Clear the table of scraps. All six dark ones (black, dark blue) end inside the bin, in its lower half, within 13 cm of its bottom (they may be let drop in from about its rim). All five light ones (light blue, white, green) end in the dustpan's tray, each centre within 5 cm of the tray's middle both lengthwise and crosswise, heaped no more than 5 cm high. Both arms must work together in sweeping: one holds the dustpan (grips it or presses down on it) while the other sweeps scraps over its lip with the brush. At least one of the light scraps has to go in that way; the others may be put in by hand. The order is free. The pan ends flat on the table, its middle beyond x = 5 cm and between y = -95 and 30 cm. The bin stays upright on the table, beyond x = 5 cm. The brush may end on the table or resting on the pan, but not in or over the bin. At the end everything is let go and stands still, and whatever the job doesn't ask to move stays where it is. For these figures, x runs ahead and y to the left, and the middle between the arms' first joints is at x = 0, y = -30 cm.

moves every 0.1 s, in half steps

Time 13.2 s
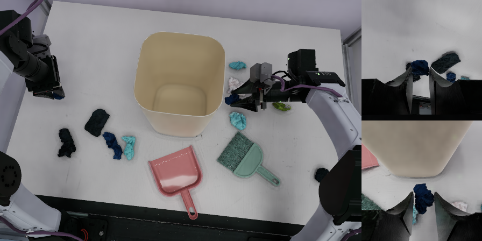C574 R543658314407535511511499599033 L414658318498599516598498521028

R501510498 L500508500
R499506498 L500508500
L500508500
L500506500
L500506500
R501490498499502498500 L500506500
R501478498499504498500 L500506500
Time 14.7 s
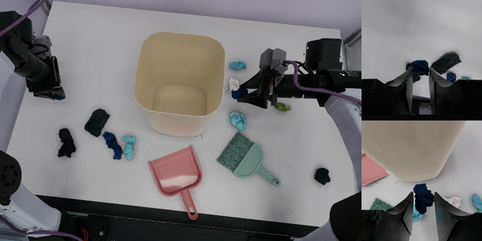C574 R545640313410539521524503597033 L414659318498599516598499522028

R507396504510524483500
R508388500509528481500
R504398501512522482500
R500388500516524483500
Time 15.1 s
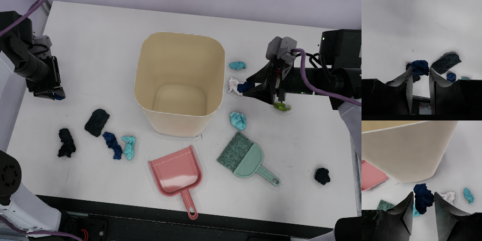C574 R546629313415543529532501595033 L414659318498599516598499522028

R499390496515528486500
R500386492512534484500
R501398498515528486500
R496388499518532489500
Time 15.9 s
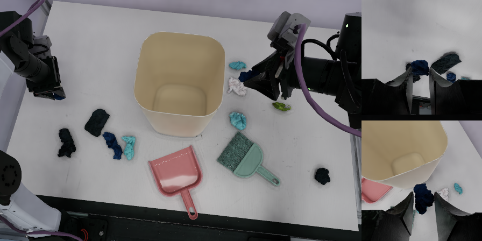C574 R540608309427549547552497585033 L414659318498599516598499522028

R456400500516542498500 L515484500
R447422511515542500500 L527466501507504502500
R442440522513544501500 L539450499509504504500
R432450525513544503500 L549434499514504504500
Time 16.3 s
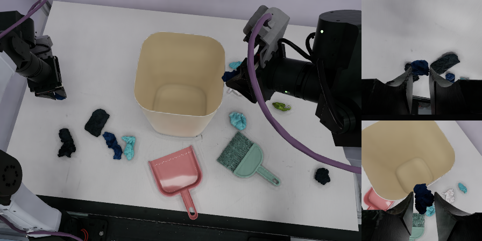C574 R529604306434552553562498579033 L416659318497599516598499522028

R425458529514544504500 L563410497520506505500
R427468537512544505500 L565390496526506505500
R430482546510546506500 L565378496531506506500
R439490548510544506500 L565378496531506506500
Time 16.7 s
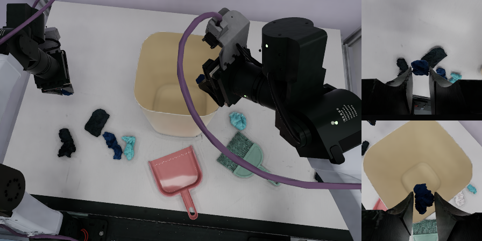C574 R515607306441555559570500571033 L425648319496597525598499519028

R446490546512542507500 L564384492531506506500
R455482541517540508500 L564392491528506505500
R468470540519534509500 L563394487530506504500
R475468538519530509500 L563390487532504504500
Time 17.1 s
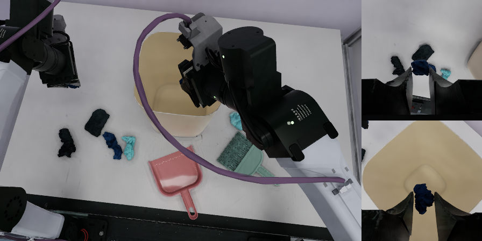C574 R508611308447557563577501563033 L435637319495593536599500515028

R482470534519526507500 L561390487534504503500
R490468532519522507530 L562388485536504502500
R493464529518518505530 L562388485536504502500
R495462526518514505524 L560392483536504502500
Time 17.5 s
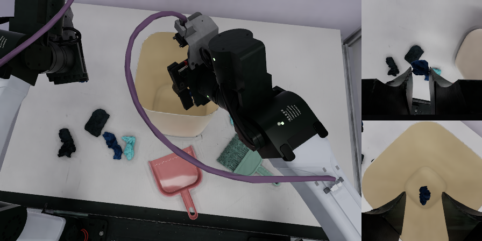C574 R506612309450556566580502560061 L445626318495587548599499511028

R500458523517516508493 L562392483537504500500
R505454519517518510492 L561394481537504500500
R509448516515520510494 L561394481539502498500
R521438507514524515500 L566394482541502497500
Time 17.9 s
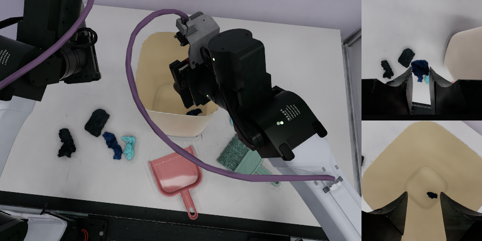C574 R507612309451557566582503557055 L455616316497580559600499507028

R533426499514530519500 L565396480541502497500
R543418490512534522500 L566398482542500495500
R556408484511540524500 L573404486542500493500
R567406479509542526500 L578408489542498493500
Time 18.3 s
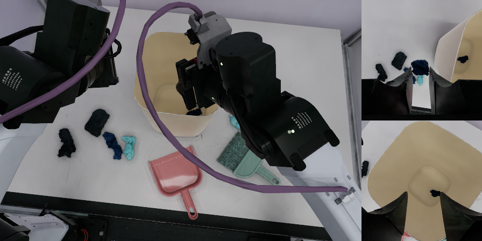C574 R509608306453555569586511550055 L466608312499573569600499503028

R569414479507544527500 L578412491541498491500
R573432480503546524500 L583430493540496493500
R572444484501548525500 L585452499536494494500
R570452485498546523500 L586468503530492496500
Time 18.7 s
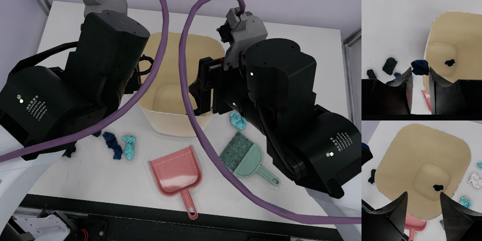C574 R517603302458554573591522536055 L479602309501563578600498501028

R570460485498546521500 L587490507526490497500
R570460483498546521500 L586504509523490500500
R568464483500546521500 L579508507521490500500
R570470483498546521500 L568508506518490499500
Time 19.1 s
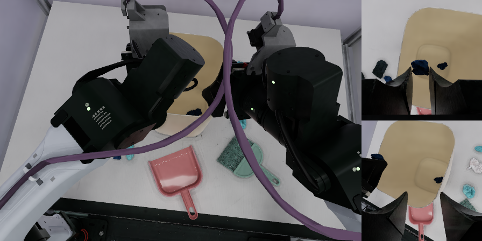C574 R524602298465557574593532520055 L492607309498559581600501502028

R569474485497546519500 L555506505518490499500
R563474489499544517500 L545498504518492497500
R550474494504538513500 L532486504517492495500
R545478496505534511500 L521484502515494496500
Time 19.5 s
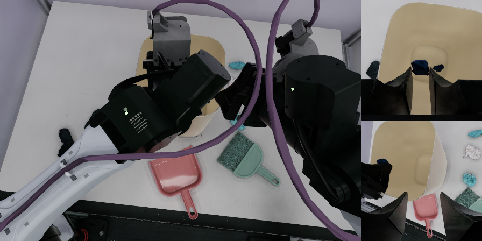C574 R530604295471561574592539504055 L499611309495556583600503504028

R543478498507532509500 L515486502512494497500
R543476498507530509500 L513486503510496497500
R542474501508528506500 L515488500510498497500
R542474501508528506500 L515488500508498498500
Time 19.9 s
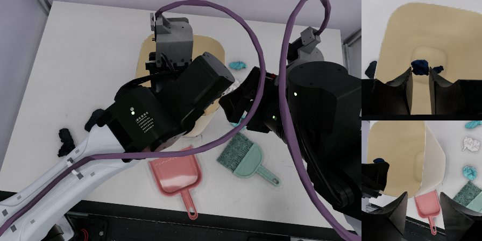C574 R532605293474563573590543495055 L499611310494555583600503506028

R540476501510528506500 L516484498510500497500
R540476501510526506500 L516486498510500497500
R536474502511524503500 L514486498508500498500
R531468508513520503500 L512486499508498498500
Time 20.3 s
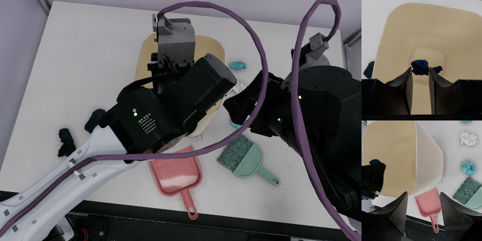C574 R535607292476565572589545489055 L500611309494554584600502505028

R525466510515518500500 L510486499508498500500
R524468512516516500500 L508486498508498500500
R524468510516514498500 L508482498508500498500
R524466512516514498500 L507480496508500498500
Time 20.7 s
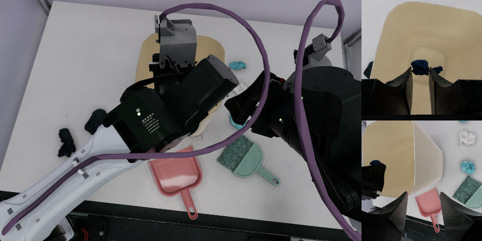C574 R536606292478565573588545487055 L501612310493554584600503506028

R522466513516514498500 L508480498508500498500
R516472512514512498500 L504482499505500496500
R510478512510508499500 L502484501
R505486511506504500500 L499488502
